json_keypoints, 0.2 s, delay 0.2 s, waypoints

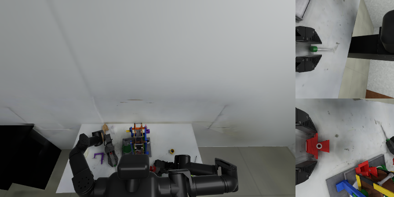R 180 -146 16, 10 51 -85, 98 -20 0, 71. L 220 201 22, -79 -33 -51, -38 92 0, 28. Camera -91 -56 1232, 67 -3 -74, -2 -100 2
{"right": {"points": [167.5, -208.0, 118.2, 135.4, -137.2, 16.1, 224.7, -155.4, 16.1]}, "left": {"points": [315.5, 240.2, 84.0, 211.1, 223.2, 22.4, 229.6, 178.6, 22.3]}}

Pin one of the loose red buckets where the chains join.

{"right": {"points": [166.5, -207.5, 117.7, 153.7, -140.9, 15.5, 203.7, -151.0, 15.3]}, "left": {"points": [315.5, 241.3, 84.0, 216.9, 209.8, 22.6, 224.8, 191.4, 22.5]}}
